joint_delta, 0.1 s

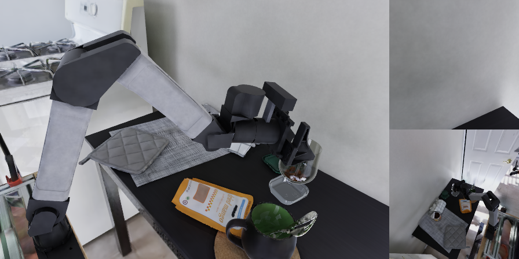R joints -21 114 67 39 7 0, 526 -230 167, 87 -48 -14, -48 -88 1, 70. Camera 29 -422 510, 54 65 -54, 77 -64 2

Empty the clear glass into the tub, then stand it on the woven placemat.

R503486503510498499459
